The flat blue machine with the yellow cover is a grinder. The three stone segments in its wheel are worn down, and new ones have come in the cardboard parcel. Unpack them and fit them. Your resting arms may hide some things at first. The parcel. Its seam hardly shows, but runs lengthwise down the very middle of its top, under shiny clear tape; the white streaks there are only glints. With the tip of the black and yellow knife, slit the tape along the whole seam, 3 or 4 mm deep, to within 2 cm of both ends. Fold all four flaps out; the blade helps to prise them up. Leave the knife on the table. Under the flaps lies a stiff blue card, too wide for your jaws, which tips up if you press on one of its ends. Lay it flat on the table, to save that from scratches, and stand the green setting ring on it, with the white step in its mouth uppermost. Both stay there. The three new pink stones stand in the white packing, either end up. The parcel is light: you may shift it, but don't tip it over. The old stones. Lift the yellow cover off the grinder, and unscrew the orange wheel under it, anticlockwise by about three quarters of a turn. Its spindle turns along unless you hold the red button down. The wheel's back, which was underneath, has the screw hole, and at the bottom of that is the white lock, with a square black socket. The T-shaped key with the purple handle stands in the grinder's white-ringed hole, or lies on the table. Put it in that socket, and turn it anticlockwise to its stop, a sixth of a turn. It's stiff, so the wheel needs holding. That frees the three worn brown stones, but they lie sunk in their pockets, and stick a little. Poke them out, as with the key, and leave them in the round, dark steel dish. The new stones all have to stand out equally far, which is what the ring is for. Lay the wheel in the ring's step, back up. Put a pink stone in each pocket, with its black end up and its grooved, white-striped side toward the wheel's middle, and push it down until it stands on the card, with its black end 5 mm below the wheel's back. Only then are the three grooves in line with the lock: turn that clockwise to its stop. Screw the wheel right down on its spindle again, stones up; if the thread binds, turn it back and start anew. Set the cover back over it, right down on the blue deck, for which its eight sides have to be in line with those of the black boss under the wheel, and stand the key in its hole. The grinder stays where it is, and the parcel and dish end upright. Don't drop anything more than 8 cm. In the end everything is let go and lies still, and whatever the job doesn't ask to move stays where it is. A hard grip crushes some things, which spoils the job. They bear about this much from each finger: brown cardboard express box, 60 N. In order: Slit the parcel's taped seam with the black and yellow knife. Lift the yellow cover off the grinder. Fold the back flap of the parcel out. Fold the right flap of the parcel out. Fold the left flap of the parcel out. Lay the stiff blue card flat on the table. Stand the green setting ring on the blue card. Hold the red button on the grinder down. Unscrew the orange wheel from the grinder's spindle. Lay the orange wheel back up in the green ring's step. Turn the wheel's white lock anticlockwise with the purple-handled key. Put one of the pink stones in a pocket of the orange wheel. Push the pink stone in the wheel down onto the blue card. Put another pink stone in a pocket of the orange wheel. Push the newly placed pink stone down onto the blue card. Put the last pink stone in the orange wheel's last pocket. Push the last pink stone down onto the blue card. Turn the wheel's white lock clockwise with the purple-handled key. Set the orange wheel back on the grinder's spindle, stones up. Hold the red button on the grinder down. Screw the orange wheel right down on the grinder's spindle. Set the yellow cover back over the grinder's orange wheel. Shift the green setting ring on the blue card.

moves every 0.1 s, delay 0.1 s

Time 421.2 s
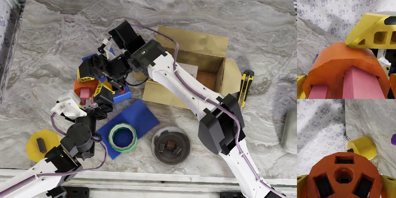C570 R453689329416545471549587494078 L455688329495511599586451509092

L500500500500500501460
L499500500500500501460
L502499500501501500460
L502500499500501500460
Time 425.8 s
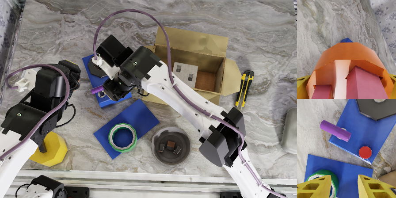C570 R474700331465593514563512577028 L438681332487570571546441566078

R511484500526484489490 L500509497481495490490
R509478502528485490493 L501509497481495490490
R508477504528485491491 L503511497480496490490
R508479505529486491494 L504512497479496491490
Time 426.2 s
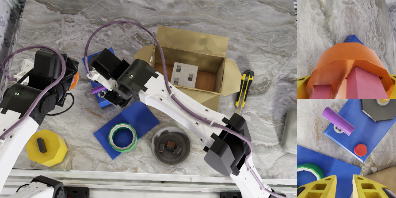C570 R475700328472592527549490587016 L438682335489580559538448577078

R508479506529487491493 L506514499478496491490
R508478507530488492500 L507516501478495491490
R505477509531489493500 L510518504478494491490
R504476510531490494500 L511520506478493492490
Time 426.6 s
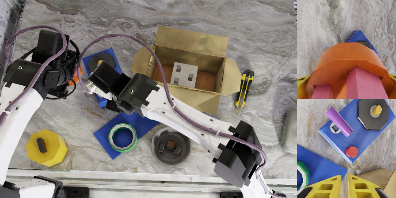C570 R475697328473587542533467588006 L440685339492589545531459586078

R502478512532491494494 L514521509479492492490
R501480513532492495494 L515522510479491492490
R501486514532492493500 L517524512479490492490
R501490514531493492500 L519525512479490492490
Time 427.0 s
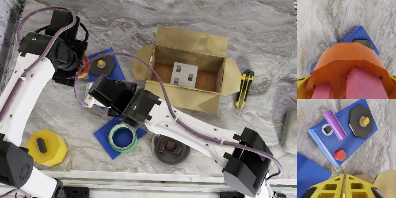C570 R475697329472576559519445581000 L444690348495595532524470592078

R502499514530493489500 L520527511478489492490
R504507513529493487500 L521527508478488492490
R505510512527494487500 L520525509481489492490
R504512513524495487500 L520522509484490493490
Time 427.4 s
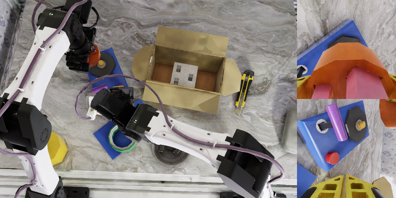C570 R475703331473565571502427568000 L450696361498597523513478597078

R502512512522496489500 L519519508486491493490
R502509510516499492500 L515514496487494495490
R502516511511501493500 L510520483484496497490
R503518513507502495500 L506526472481498499490
